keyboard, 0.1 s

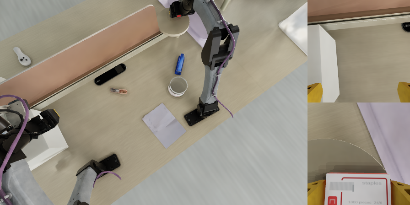R 144 630 677, -13 83 54, 97 0 24, 64. L -423 540 73, -26 83 49, 88 0 47, 78. Camera 800, 1 97 25, 100 -1 0

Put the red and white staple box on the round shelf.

R> x2
